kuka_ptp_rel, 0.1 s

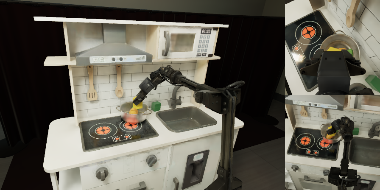R joints 0 13 -11 35 69 -64, 403 84 104, 33 55 -77, 84 -54 -2, 39. Camera -206 335 403, 84 -38 -39, -39 -92 4

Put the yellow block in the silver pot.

PTP_REL {A1 -0.40, A2 0.78, A3 -0.63, A4 0.36, A5 0.81, A6 -0.90}
GRIP(28.1)
